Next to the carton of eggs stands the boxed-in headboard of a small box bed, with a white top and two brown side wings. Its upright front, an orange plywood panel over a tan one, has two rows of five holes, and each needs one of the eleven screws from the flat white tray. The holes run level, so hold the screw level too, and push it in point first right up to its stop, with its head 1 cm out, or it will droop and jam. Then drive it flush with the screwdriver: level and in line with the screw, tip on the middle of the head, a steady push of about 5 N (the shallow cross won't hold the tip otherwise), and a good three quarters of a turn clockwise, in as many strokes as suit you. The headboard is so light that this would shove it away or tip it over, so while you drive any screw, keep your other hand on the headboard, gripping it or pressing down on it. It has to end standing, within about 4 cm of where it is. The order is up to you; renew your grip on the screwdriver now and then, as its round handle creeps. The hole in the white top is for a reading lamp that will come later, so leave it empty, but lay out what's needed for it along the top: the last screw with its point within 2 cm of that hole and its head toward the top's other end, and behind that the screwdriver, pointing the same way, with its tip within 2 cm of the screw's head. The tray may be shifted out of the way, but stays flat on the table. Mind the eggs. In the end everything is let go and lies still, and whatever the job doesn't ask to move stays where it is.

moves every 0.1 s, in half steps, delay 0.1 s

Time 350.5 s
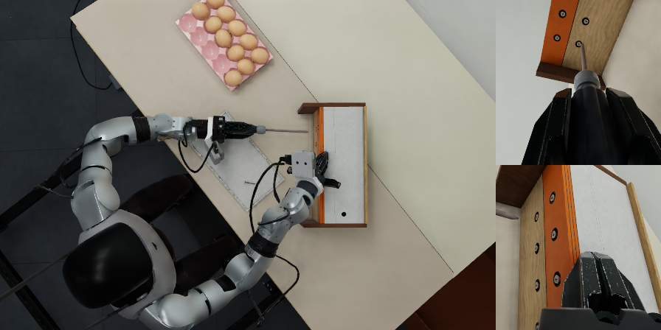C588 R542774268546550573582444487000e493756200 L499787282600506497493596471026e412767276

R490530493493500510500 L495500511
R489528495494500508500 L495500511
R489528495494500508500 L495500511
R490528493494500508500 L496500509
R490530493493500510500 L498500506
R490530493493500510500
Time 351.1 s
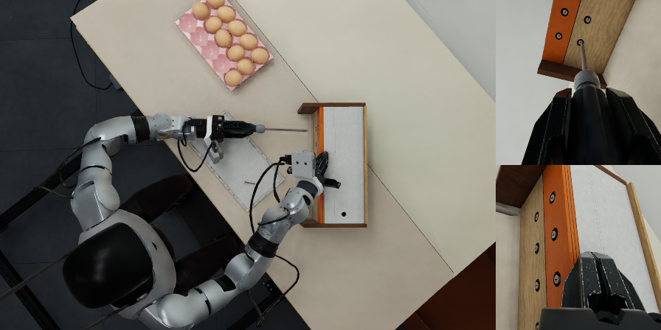C588 R542774268546550573582444487000e493756200 L498786283600506498494595470026e412767276

R490530493493500510500
R489528495494500508500
R489528495494500508500
R489528495494500508500
R490530493493500510500
R490530493493500510500 L507500486487500501490
R490530493493500510500 L514500476476502500490
R490528493494500508500 L515500474477502501490
R489528495494500508500 L509498472481502499490
R489528495494500508500 L505496472484500499490
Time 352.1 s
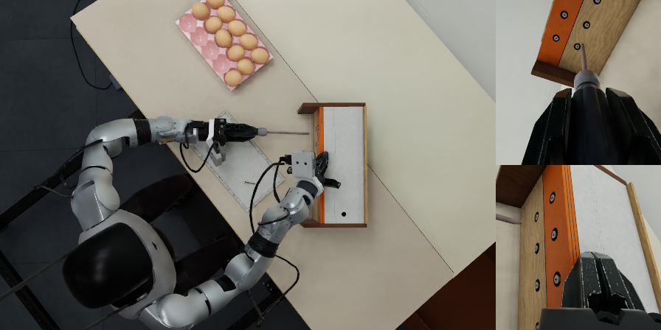C588 R542774268546550573582444487000e493756200 L500787281600506498494592460026e412768275

R490530493493500510500 L503498471484500499490
R490530493493500510500 L503498475487502501490
R490530493493500510500 L504498476488502499490
R489528495494500508500 L503498478490502500490
R489528495494500508500 L504498483451500500490
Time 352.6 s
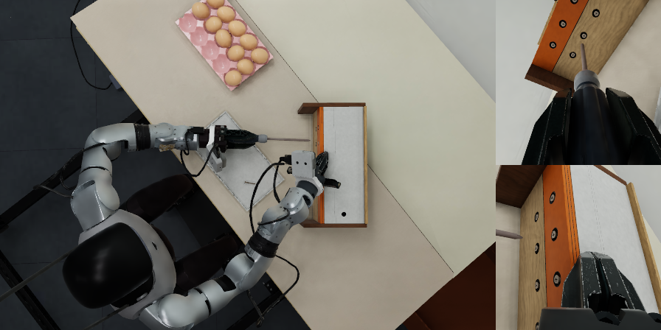C588 R542774268546550573582444487000e493756200 L500787277600506498494587451026e412770273

R490528493494500508500 L504498488413498498490
R490530493493500510500 L505496493387496497490
R490530493493500510500 L504494498382496498490
R490530493493500510500 L505492496382496498490
R489528495494500508500 L504494491380496497490
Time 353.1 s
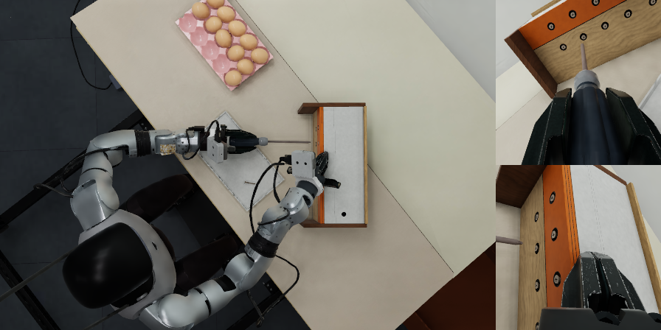C588 R542774268546550573582444487000e493756200 L500787276600506500498537407026e411773270

R489528495494500508500 L505494489380498497490
R490528493494500508500 L505494489380498497490
R490530493493500510500 L505492489381498496490
R490530493493500510500 L505492486381498496490
R490530493493500510500 L505492486381500496490
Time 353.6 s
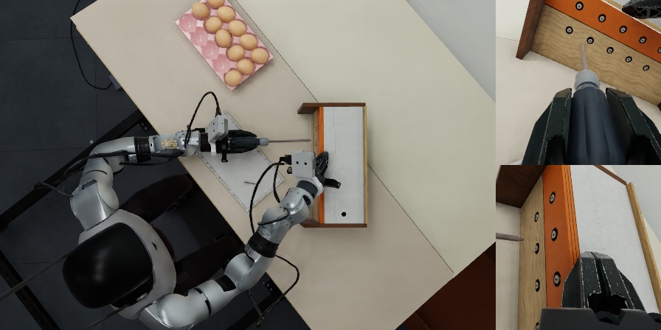C588 R542774268546550573582444487000e493756200 L501788276600506503506450414026e411776265

R489528495494500508500 L505492486380500495490
R489528495494500508500 L504492488421502494490
R489528495494500508500 L504492488463502497490
R490530493493500510500 L502496490491502499490
R490530493493500510500 L502496487
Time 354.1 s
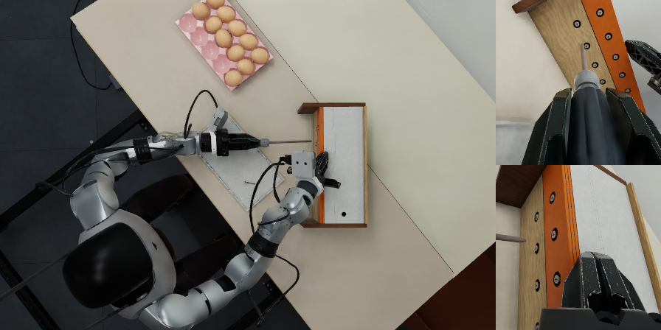C588 R542774268546550573582444487000e493756200 L501787276600507503508410458026e412778263

R490530493493500510500 L503494485499506494490
R490528493494500508500 L503492485501506496490
R489528495494500508500 L504494488
R489528495494500508500 L504498491
R490530493493500510500 L502498494
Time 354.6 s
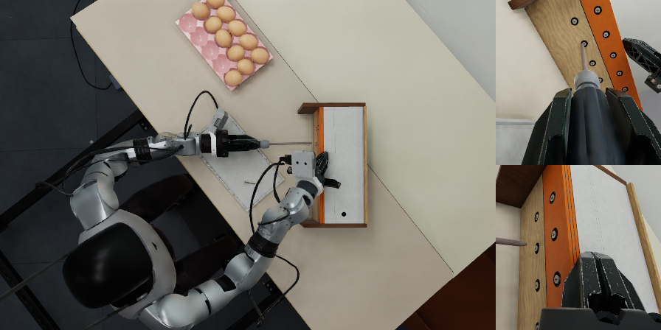C588 R542774268546550573582444487000e493756200 L501787275600506502506409458026e412778263

R490530493493500510500 L502498497
R490530493493500510500
R489528495494500508500
R489528495494500508500
R490528493494500508500
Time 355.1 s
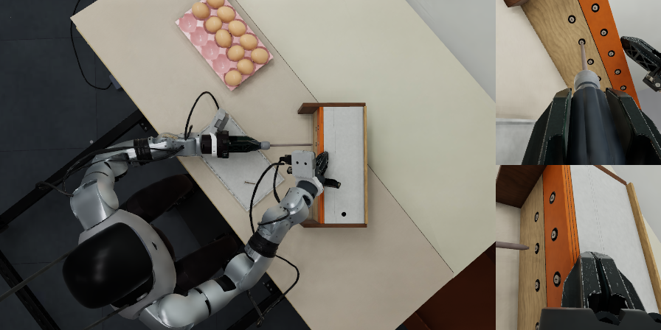C588 R542774268546550573582444487000e493756200 L501787274600505501505409458026e412778263

R490530493493500510500 L502500497500496500490
R490530493493500510500 L506502495500494500490
R490530493493500510500 L507500497500494500490
R489528495494500508500 L504504501
R489528495494500508500 L503502502
R490528493494500508500
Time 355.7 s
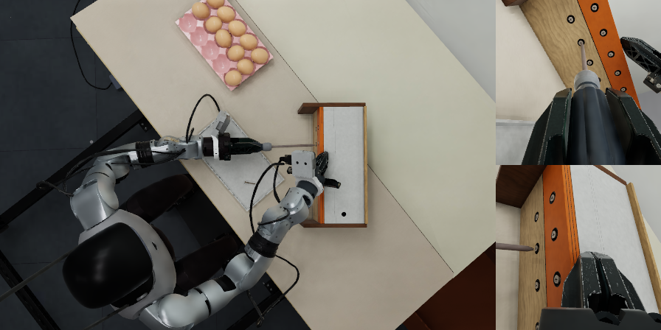C588 R542774268546550573582444487000e493756200 L502786273600505503506409458026e413779262

R490530493493500510500 L501504503
R490530493493500510500
R490530493493500510500 L502502501
R489528495494500508500
R489528495494500508500 L504502501
R490528493493500510500 L506500502
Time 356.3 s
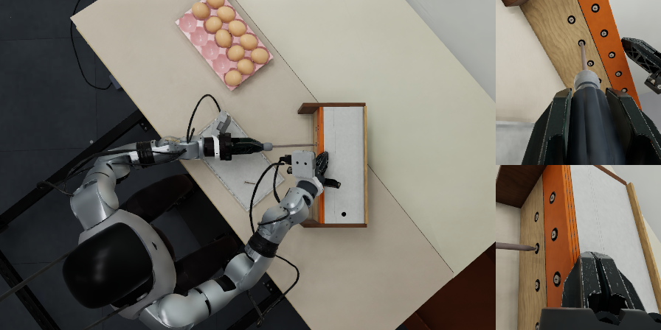C588 R542774268546550573582444487000e493756200 L503787274600505504506409458026e413779262

R490530493493500510500 L504500501514500500490
R490530493493500510500 L503498499530502502490
R489528495494500508500 L503498499552502502490
R489528495494500508500 L503498499567504502490
R490528493494500508500 L503498499578504500490
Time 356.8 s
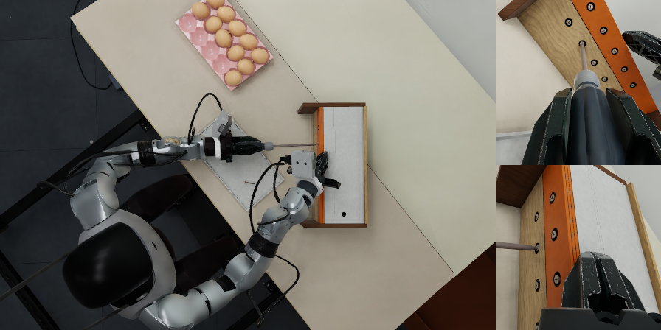C588 R542774268546550573582444487000e493756200 L503787274600505504506420441026e414778263

R490530493493500510500 L504498498582504501490
R490530493493500510500 L502498497582504501490
R490530493493500510500 L504496498580504500490
R489528495494500508500 L503496499575504501490
R489528495494500508500 L502496501570504500490
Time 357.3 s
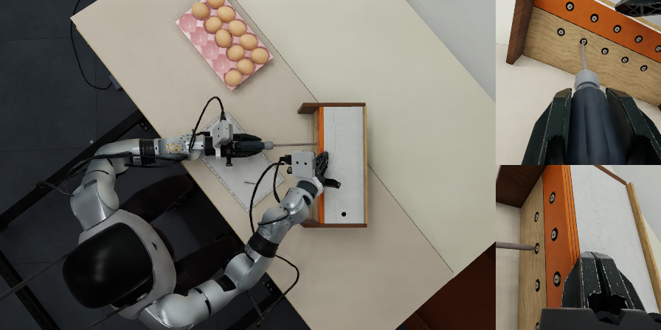C588 R542774268546550573582444487000e493756200 L504787274600505503504467406026e414777265

R490528493494500508500 L502496501566502500490
R490530493493500510500 L502496501563502500490
R490530493493500510500 L502494501559502499490
R490530493493500510500 L502494501554504499490
R489528495493500510500 L500496500544504499490
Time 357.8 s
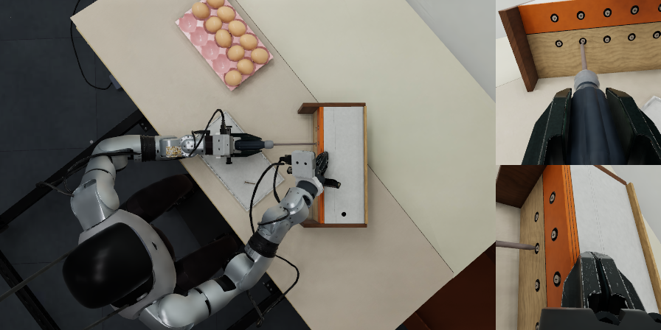C588 R542774268546550573582444487000e493756200 L504787274600505502501514401026e414775268

R489528495494500508500 L501496498537502499490
R489528495494500508500 L494496501521500498490
R490528493494500508500 L487496501511500498490
R491530492493500510500 L484496489491502499490
R490530493493500510500 L486496478480502498490
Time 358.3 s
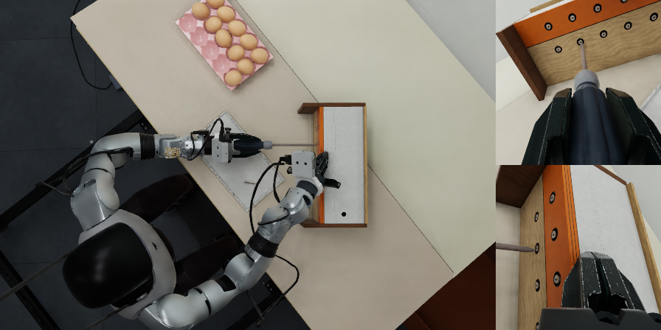C588 R542774268546550573582444487000e493756200 L502787273600505500499532405026e413774269

R489530495493500510500 L491494482477500498490
R489528495494500508500 L496496485481500499490
R490528493494500508500 L497498486483500500490
R490528493494500508500 L497500486486498500490
R490530493493500510500 L499500484486500500490
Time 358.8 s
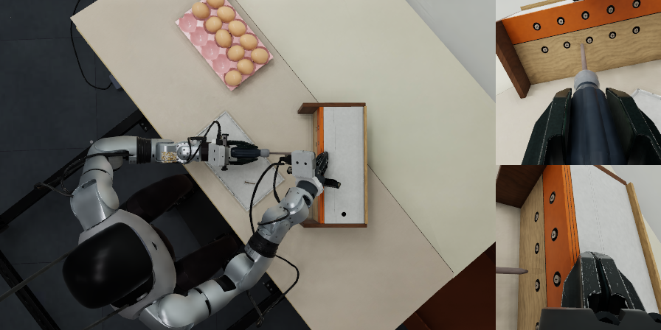C588 R542774268546550573582444487000e493756200 L501787268600504498497520402026e411775268

R490530493493500510500 L500500486486500500490
R490530493493500510500 L500500490487500501490
R489528495493500510500 L499502494457498502490
R489528495493500510500 L498502499426496502490
R489528495493500510500 L501500503403494503490
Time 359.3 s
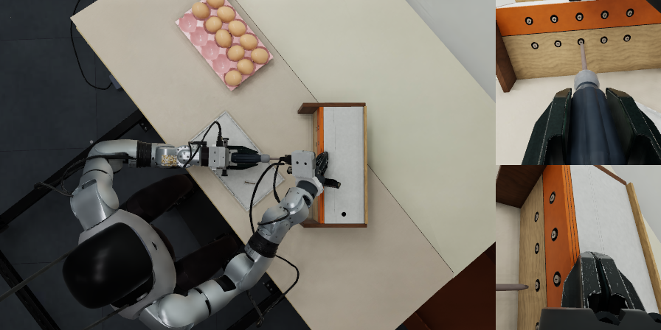C588 R542774268546550573582444487000e493756200 L501787265600504497497501400026e411776266

R489528495494500508500 L500496507398494503490
R489528495494500508500 L501496506397494501490
R490528493494500508500 L499498504395494500490
R491530492493500510500 L501498503395494500490
R490530493493500510500 L501498503394494502490
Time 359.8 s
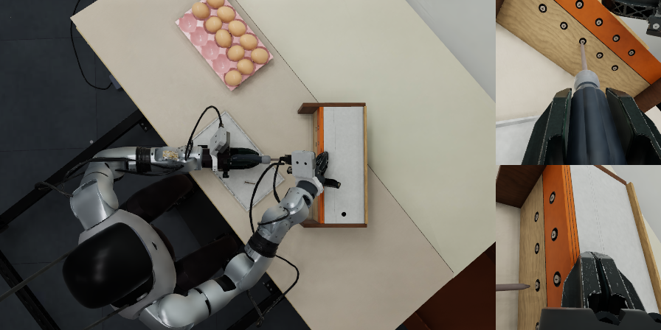C588 R542774268546550573582444487000e493756200 L502787265600505500503431427026e411779261

R489530495493500510500 L499498502431496501490
R489528495494498508500 L497498501468500500490
R490528493494500508500 L497500501493500500490
R489528495494498508500
R489530495493500510500
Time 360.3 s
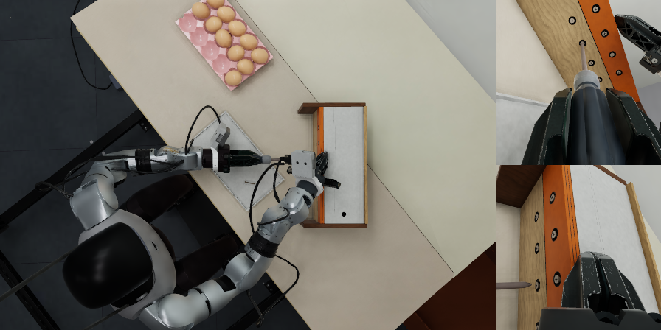C588 R542774268546550573582444487000e493756200 L502787266600505501505410457026e411780259

R489530495493500510500
R490528493493500510500
R490528493494500508500
R489528495494500508500
R489528495494500508500
R490530493493500510500
R490530493493500510500
R490530493493500510500
R490528493494500508500
R489528495494500508500 L504500498
R489528495493500510500 L508500498
R490530493493500510500 L507500500
